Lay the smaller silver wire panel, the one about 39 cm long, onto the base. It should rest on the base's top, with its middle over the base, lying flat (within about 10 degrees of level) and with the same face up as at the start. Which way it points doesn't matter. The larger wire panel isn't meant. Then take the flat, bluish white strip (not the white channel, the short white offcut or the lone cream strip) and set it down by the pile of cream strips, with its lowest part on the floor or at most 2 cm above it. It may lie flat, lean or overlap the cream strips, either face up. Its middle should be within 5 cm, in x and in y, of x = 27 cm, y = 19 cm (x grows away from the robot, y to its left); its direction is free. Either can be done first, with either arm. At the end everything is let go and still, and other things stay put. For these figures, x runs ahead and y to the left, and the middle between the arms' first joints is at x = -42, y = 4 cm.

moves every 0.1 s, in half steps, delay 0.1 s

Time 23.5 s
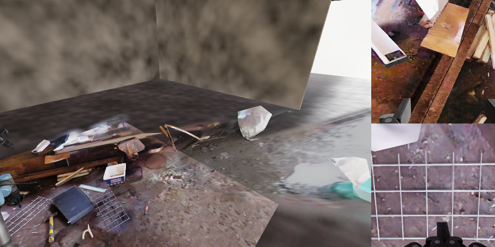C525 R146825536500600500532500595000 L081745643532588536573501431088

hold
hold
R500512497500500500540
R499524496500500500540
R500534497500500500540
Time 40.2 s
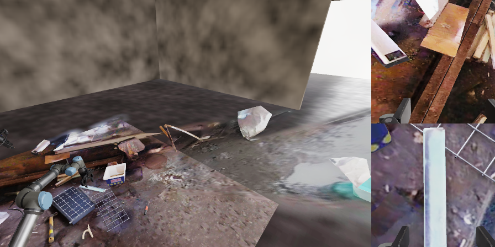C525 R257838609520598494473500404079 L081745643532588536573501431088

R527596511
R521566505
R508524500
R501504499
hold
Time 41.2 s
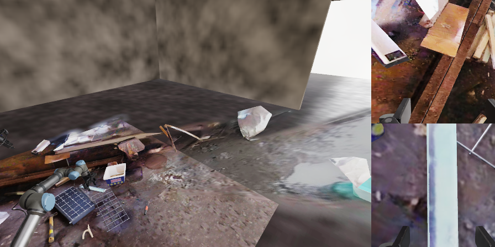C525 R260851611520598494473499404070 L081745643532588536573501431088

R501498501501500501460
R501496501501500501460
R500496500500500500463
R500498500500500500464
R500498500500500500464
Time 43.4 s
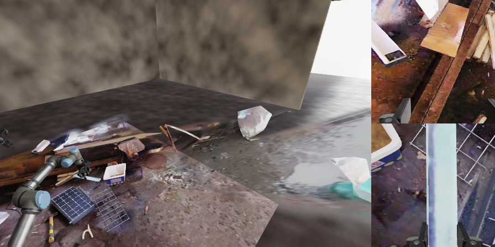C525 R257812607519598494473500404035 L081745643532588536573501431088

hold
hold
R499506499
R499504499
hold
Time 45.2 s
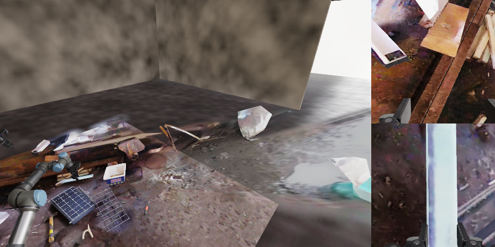C525 R218831625519598507533500406035 L081745643532588536573501431088

R416544521500464500490
R462526509499484499490
R492514500
R500508500
R501506499
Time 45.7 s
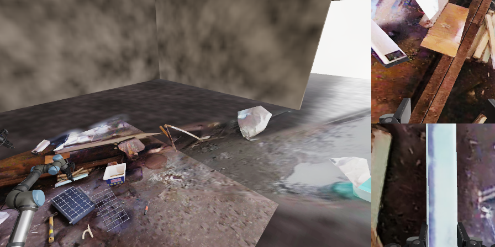C525 R204838629518598511552500415035 L081745643532588536573501431088

hold
R501506499
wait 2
R500510500
R500518500
R500526500
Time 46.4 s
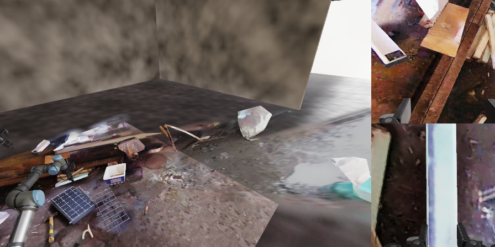C525 R204839629518598511552500415035 L081745643532588536573501431088

R500530500
R500530500
R500530497
R500528497
R500530497
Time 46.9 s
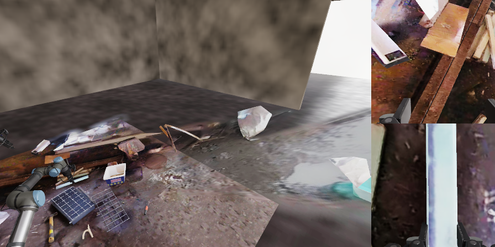C525 R204845629518598511552500415035 L081745643532588536573501431088

R499522501
R500522500
R500516500
R500512500
R500510500
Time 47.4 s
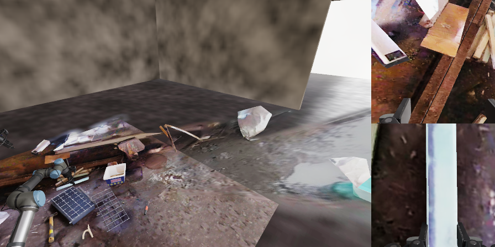C525 R204850629518598511552500415035 L081745643532588536573501431088

R500506500
R500502500500500500520
R500498500500500500520
R500498500500500500520
R500496500500500500514
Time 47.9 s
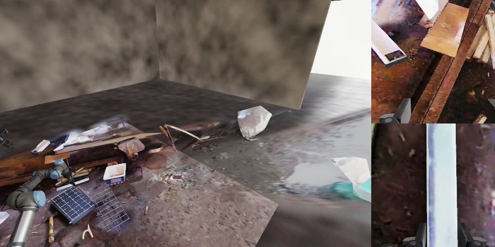C525 R204851628518598510552500415047 L081745643532588536573501431088

R500496500
R500494500
R500476500
R500460500
R500416503
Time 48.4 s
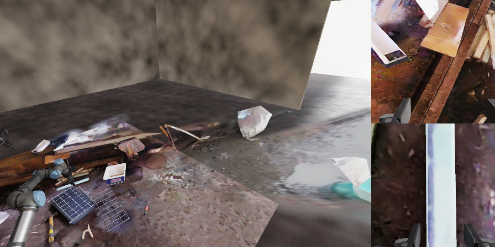C525 R204849628518598510552499415055 L081745643532588536573501431088

R500386503
R499362501
R500364500
R500412500
R499462501
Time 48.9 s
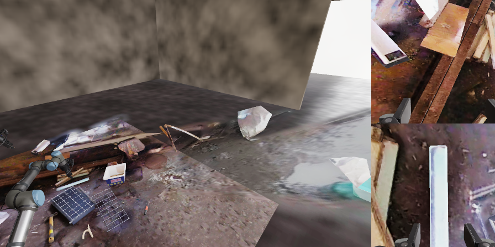C525 R204824629518598511552500415055 L081745643532588536573501431088

R500508497
R500506500
R500504500
hold
R500504500
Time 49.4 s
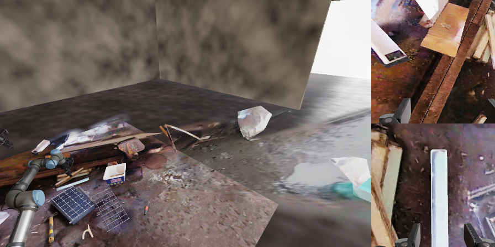C525 R204821629518598511552500415055 L081745643532588536573501431088

R500504500
hold
hold
hold
hold
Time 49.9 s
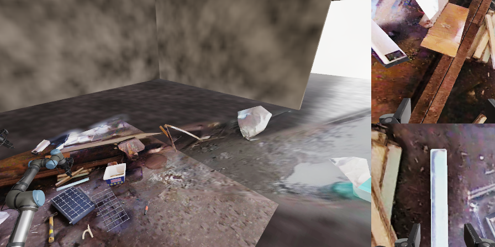C525 R204822629518598510552500415055 L081745643532588536573501431088

hold
hold
hold
hold
hold
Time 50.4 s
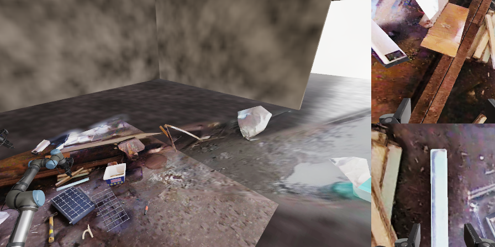C525 R204822629518598511552500415055 L081745643532588536573501431088

hold
hold
hold
hold
hold
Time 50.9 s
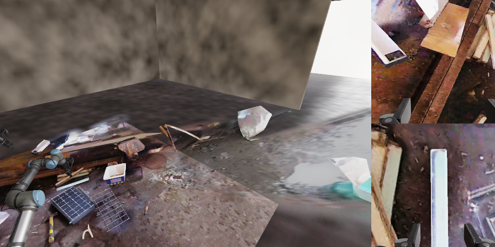C525 R204822629518598511552500415055 L081745643532588536573501431088

done
